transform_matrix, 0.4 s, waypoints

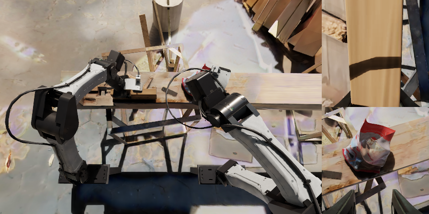R 289 -200 249, 63 -22 -75, -30 -95 2, 39. L 367 122 40, -3 -34 -94, -100 1 3, 31. Camera 38 -22 812, 32 -1 -95, 1 -100 1
right matrix: 0.719 -0.303 0.626 0.289 -0.214 -0.953 -0.216 -0.200 0.662 0.021 -0.750 0.249; gripper: 0.039
left matrix: -0.001 -1.000 -0.030 0.367 -0.942 0.011 -0.335 0.122 0.335 0.028 -0.942 0.040; gripper: 0.031

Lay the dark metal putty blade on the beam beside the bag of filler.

right matrix: 0.693 -0.312 0.650 0.289 -0.221 -0.950 -0.221 -0.204 0.687 0.010 -0.727 0.262; gripper: 0.040
left matrix: -0.007 -1.000 -0.017 0.369 -0.944 0.013 -0.331 0.123 0.331 0.013 -0.944 0.030; gripper: 0.000
